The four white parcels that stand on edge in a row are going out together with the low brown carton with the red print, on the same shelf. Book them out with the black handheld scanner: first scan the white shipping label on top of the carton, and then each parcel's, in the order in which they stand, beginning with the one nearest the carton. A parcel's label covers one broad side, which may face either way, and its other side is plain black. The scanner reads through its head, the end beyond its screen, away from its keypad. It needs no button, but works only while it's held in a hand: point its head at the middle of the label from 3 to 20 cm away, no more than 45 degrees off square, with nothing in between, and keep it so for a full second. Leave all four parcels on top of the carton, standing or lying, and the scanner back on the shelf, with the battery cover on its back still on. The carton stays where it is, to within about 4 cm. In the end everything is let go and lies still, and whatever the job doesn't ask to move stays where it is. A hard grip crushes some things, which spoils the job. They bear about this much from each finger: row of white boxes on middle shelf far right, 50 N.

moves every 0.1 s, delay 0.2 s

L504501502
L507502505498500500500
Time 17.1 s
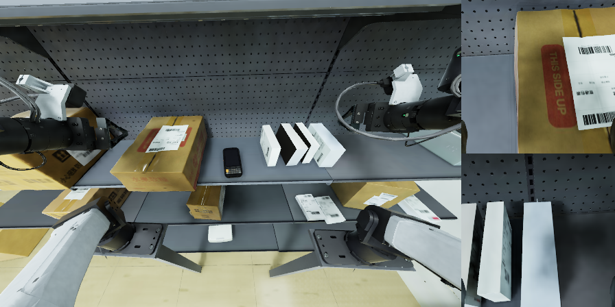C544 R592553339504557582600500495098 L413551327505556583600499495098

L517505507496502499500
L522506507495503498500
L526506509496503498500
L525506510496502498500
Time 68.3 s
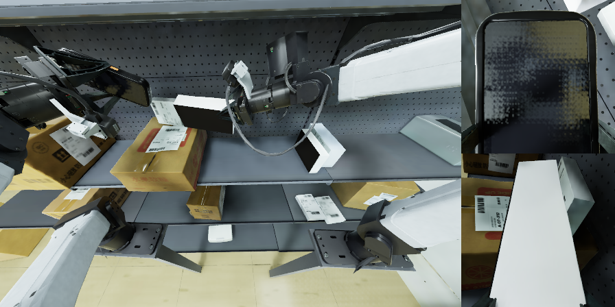C544 R486545343412536530524480595040 L434520332557496582460586532071

R458507511480505502490
R458509511482504501490
R459511511484502500490
R459513510485501500490
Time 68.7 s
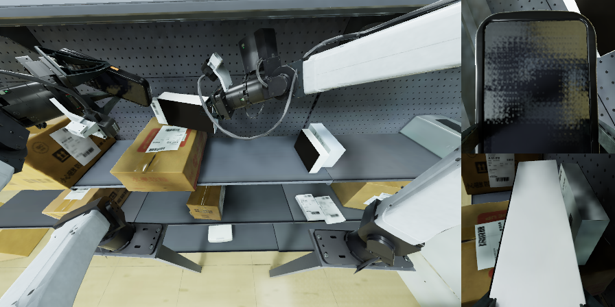C544 R472544347411537527528497596040 L434521332557496582461587531071

R459515510487499500490
R461515509488497500490
R472515505490497499490
R476516503492497499490
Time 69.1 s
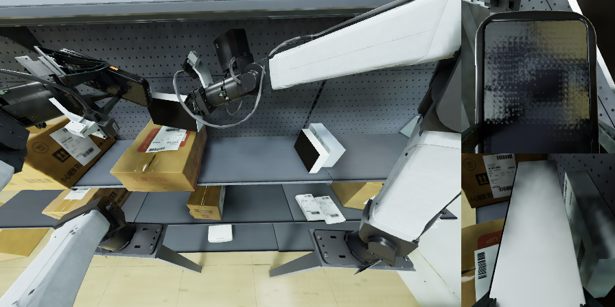C544 R459545352410538523527507596040 L434521332557496582461587531071

R479516502493497499490
R478516502495496500490
R481517501495497499490
R488520499495497499490
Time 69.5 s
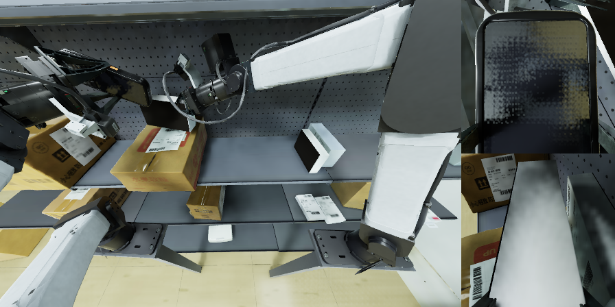C544 R453546354410538520526511596040 L434521332557496582462587531071

R492519497496498499490
R494518497497498499490
R494519497
R494522497
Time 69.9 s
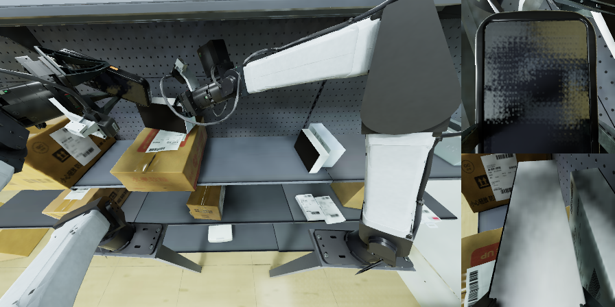C544 R451549355410539518525513596040 L434521332557496582462587531071

R495524497
R496526497498498498490
R496525497498498498490
R495522497498498498490
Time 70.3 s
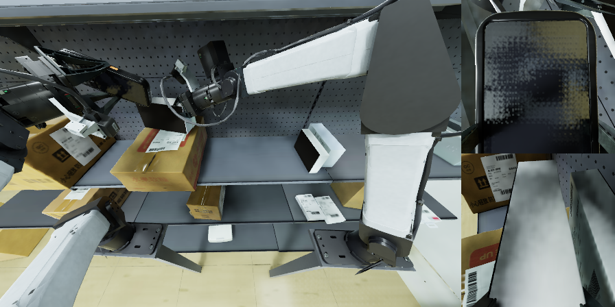C544 R451550355409538518525512596040 L434521332557496582462587531071

R496520497
R496519497
R496519497
R496519497
R496518497
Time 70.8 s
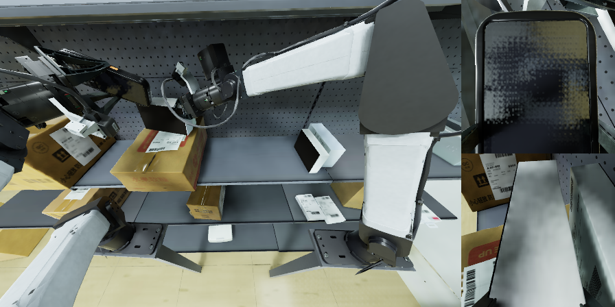C544 R451551355409538518525512596040 L434521332557496582462587531071

R497513497
R498504498
R500503498
R500503499
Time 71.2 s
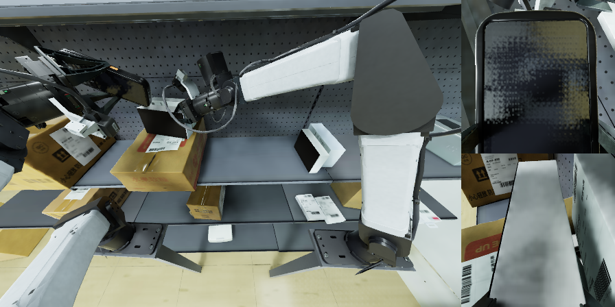C544 R450554355410539517524513596040 L434521332557496582462587531071

R501503499
R501502499
R501502499
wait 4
R501501500500500500519
R501501500500500500519
R500501500500500500515
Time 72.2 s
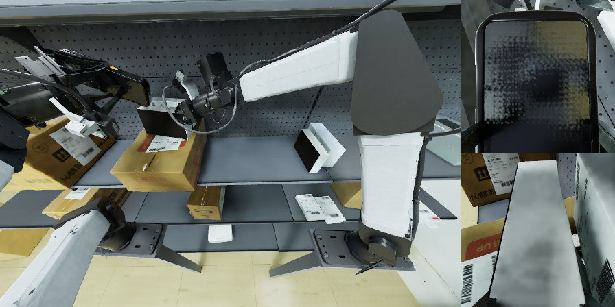C544 R450555354410539516523513596043 L434521332557496582461587531071

hold
hold
hold
R505489502502501504500
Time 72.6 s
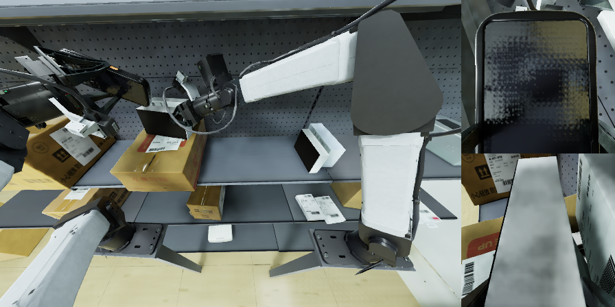C544 R450555354410540516523514596058 L434521332557496582461587531071

R509480503504501508500
R521480500505500512500
R530474497506500516500
R540472498506501516500
R542471501506503514500
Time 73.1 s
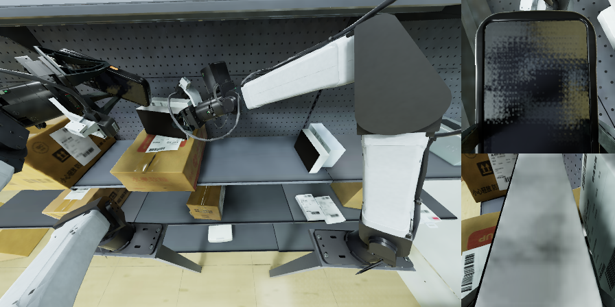C544 R454560351408537514521514597058 L434521332557496582461587531071

R530472502505502511500
R530478502503506506500
R533485502502511502500
R530489502500511500500
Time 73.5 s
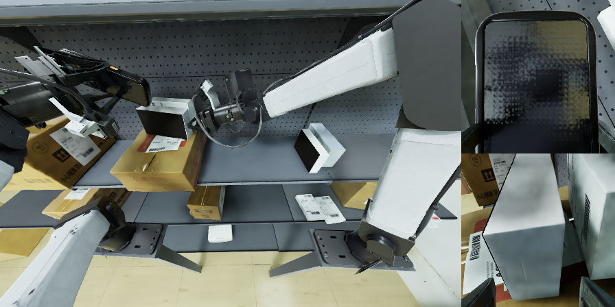C544 R465558351406529518523513596058 L434521332557496582461587531071

R534491504500514499500
R538494504498516497500
R533498503498514497500
R536498503498515497490
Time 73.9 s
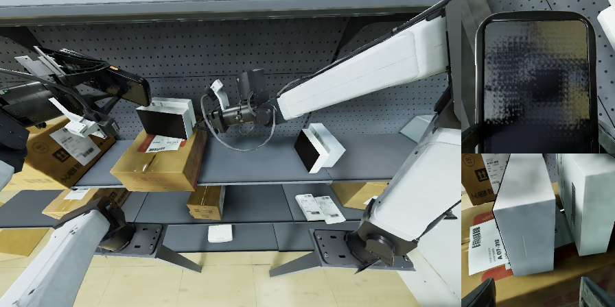C544 R474558349409532526531514594058 L434521332557496582461587531071

R538501502497516496490
R547506498496518495494
R549503498496519495500
R550501498497520495500
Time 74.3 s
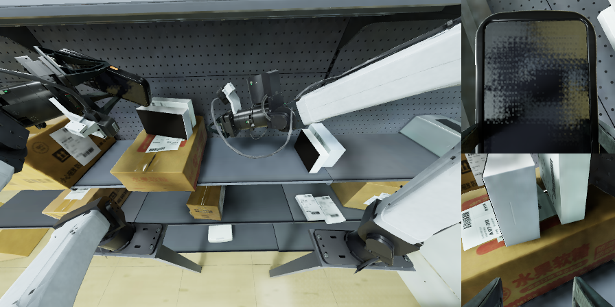C544 R484561346414537536543514589048 L434521332557496582461587531071

R550502498497520495500
R550505498496520494500
R551508497496520494500
R551508497495520494500
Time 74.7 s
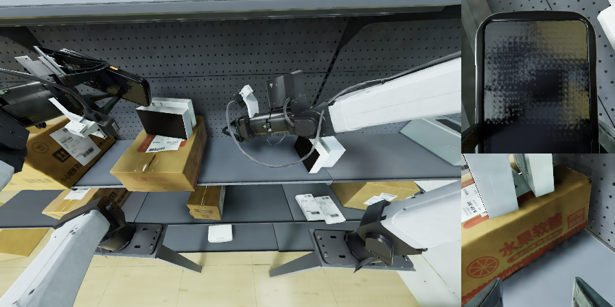C544 R496561344421540546555513583048 L434521332557496582461587531071

R552510496495520494500
R552509495495519494500
R552511494495519494500
R552512493494519493500
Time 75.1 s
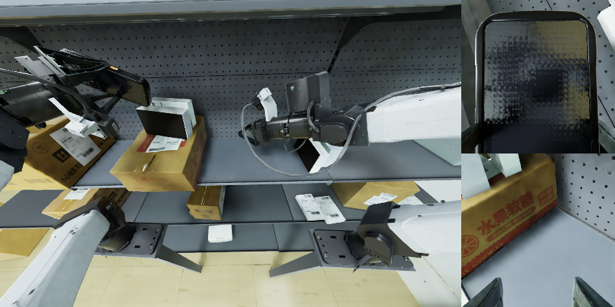C544 R509562341431545557568512573048 L434521332557496582461587531071

R551512492494519493500
R552513492494519493500
R552514491494519493500
R553515490493519493500
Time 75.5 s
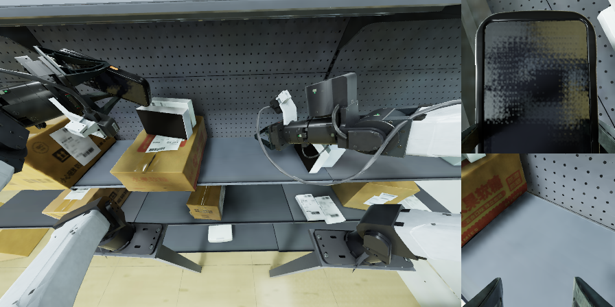C544 R524563338444550566579510560048 L434521332557496582461587531071

R552515489493519493500
R552516488493519493500
R551516487493518493500
R551517487492518493500
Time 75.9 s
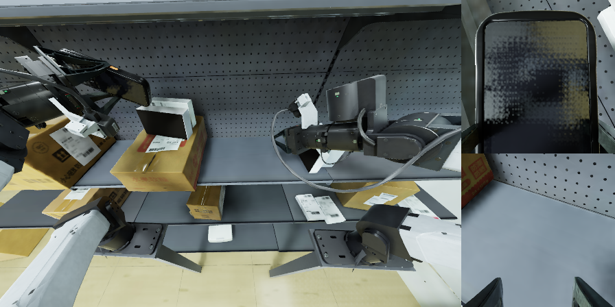C544 R538565335457554572588508546048 L434521332557496582461587531071

R550516486492517493500
R549516485492516493500
R548517484492515493500
R546516484492514493500
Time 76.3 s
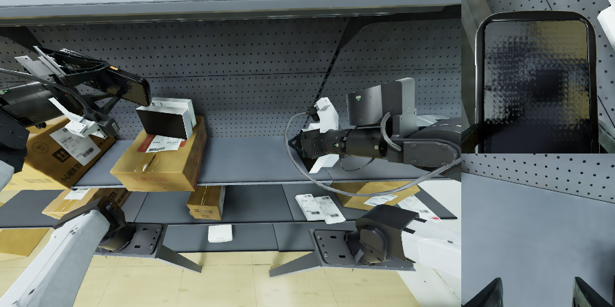C544 R552567332472559576595505531048 L434521332557496582461587531071

R542516484492512494500
R529513486493508496500
R524513487493507496500
R520511488494505497500
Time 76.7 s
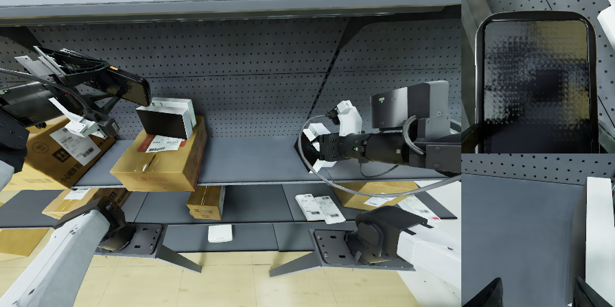C544 R565569329486562577599502516048 L434521332557496582461587531071

R521508489495506498500
R520507491496506498500
R512506492497503498500
R509505493497503499500
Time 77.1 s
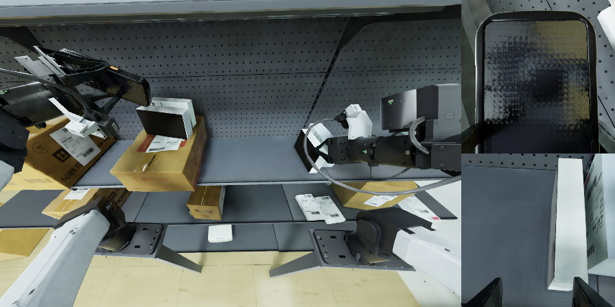C544 R571571327492565575600501510048 L434521332557496582461587531071

R509504494498503499500
R512504494498505499500
R512503495498505499500
R512503495498505500500
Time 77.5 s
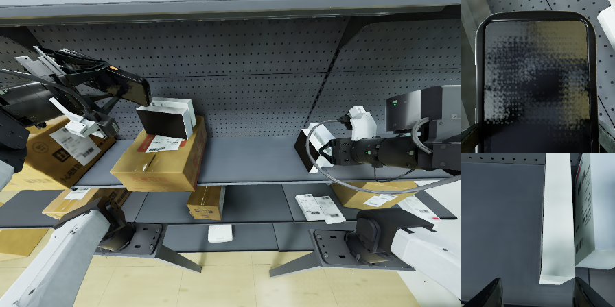C544 R573571327495566575600500507048 L434521332557496582461587531071

R510504495498505500500
R507503495498503500500
R504503495
R504503495
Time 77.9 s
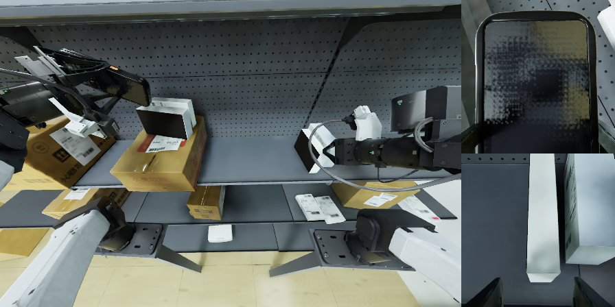C544 R576572326497567575600500503048 L434521332557496582461587531071

R503502496
R503502496
R503502496
R503501497
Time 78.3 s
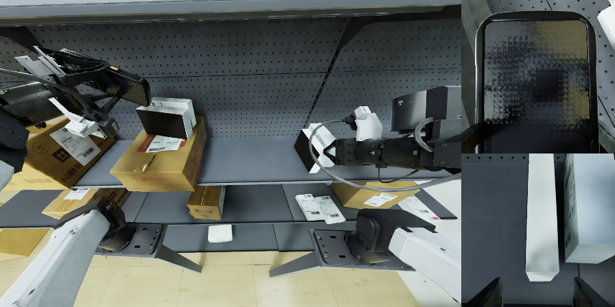C544 R576572326497567574600500503048 L434521332557496582461587531071

R502501498
hold
hold
hold
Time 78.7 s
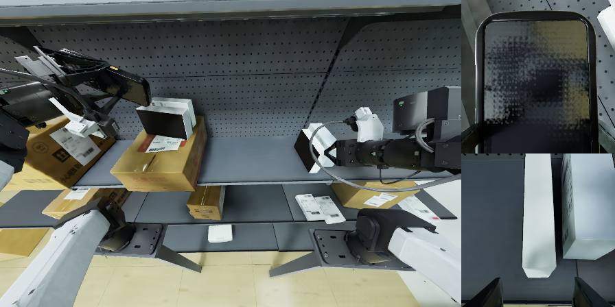C544 R577572325498568573600500502048 L434521332557496582461587531071

hold
R499494509509501500500
R499489518517502500500
R498492525523502501500
R497494531526502501500
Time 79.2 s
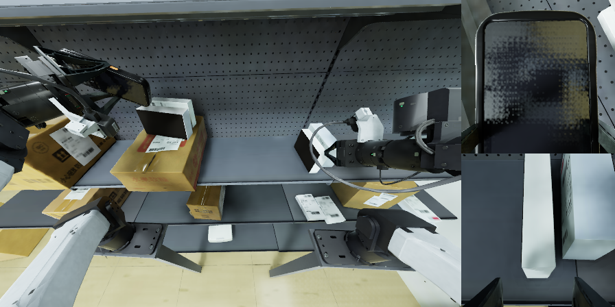C544 R577573326498565576600500502048 L434521332557496582461587531071

R498502534522502501500
R498505536518502501500
R500497530515502501500
R499496527512502501500
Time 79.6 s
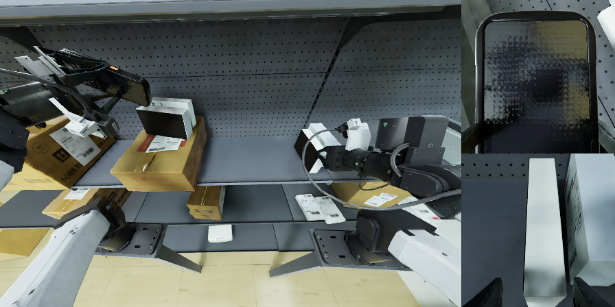C544 R576580333498554584600500503048 L434521332557496582461587531071

R499492525511502501500
R499496523509502501500
R500498517506502501500
R500497513506501501500
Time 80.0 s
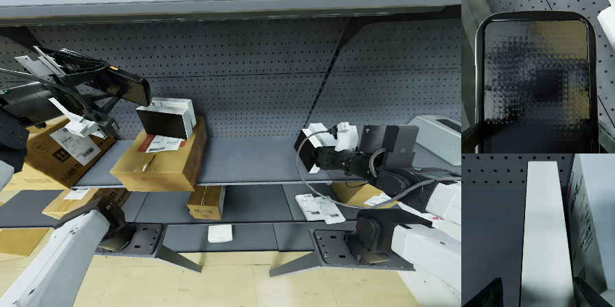C544 R575584338498551586600500502048 L434521332557496582461587531071

R500496512505501501500
R500496511505501501500
R500500509503501501500
R500500507503501501500
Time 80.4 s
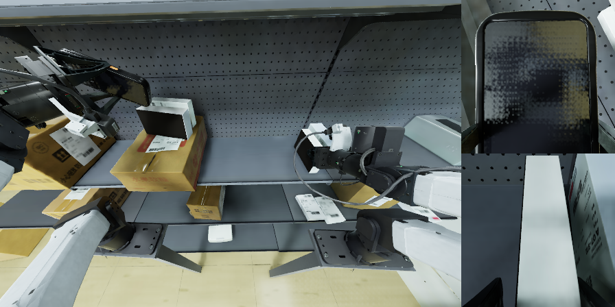C544 R575586341498551586600500502048 L434521332557496582461587531071

R500501505502501501500
R500500504502500500500
R500501503501500500500
R500501502
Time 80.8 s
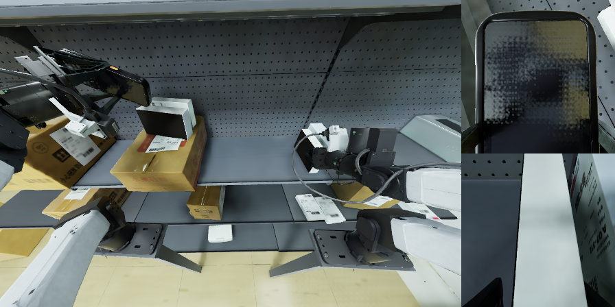C544 R575588342498553585600500502048 L434521332557496582461587531071

R500499502
R500498502
R500498503
R500498503
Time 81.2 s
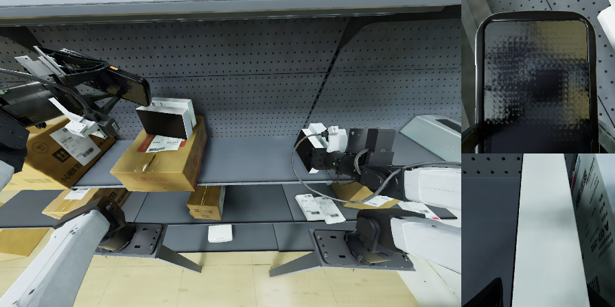C544 R575589342498553585600500502048 L434521332557496582461587531071

R500498502
R500497502
R500498501
R500498501
hold
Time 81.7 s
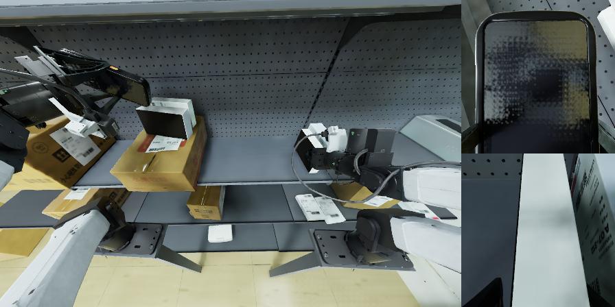C544 R575589342498552585600500502048 L434521332557496582461587531071

hold
hold
hold
R500500500499500500463
R500500500499500500463
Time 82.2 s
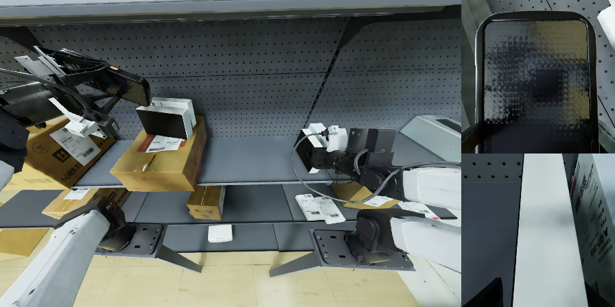C544 R575589342498552586600500502048 L434521332557496582461587531071

R499500500499500500480
R500500500500500500486
R500500500499500500486
R500500500499500500486
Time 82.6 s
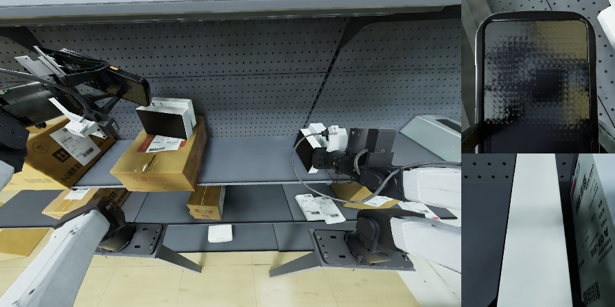C544 R575589342498552586600500502026 L434521332557496582461587531071

R499496499498500500490
R500491497497501500490
R496479497498500498490
R492468497501498496490
R483464500506492491490
R478465501509488487490
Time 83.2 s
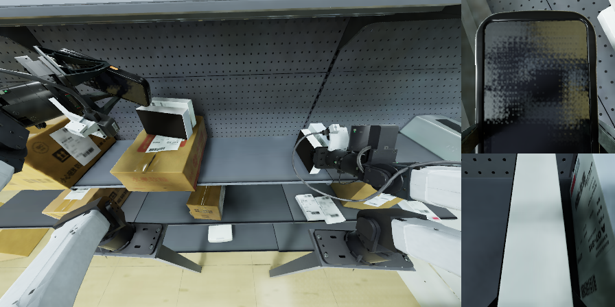C544 R574585340498555584600499504026 L434521332557496582461587531071

R476478500510484484490
R477485500511483482490
R478487500512483482490
R476490499513482481490
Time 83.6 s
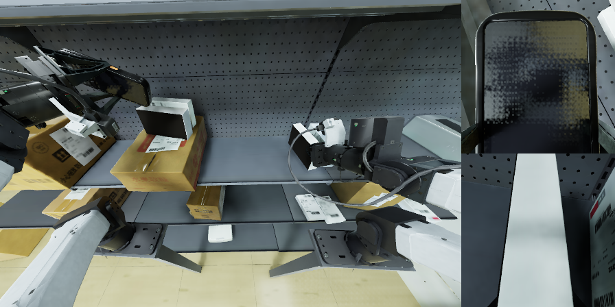C544 R566579339490550586597486520026 L434521332557496582461587531071

R475488499513482482490
R474484500515482483490
R473480501515482483490
R472479502515482483490
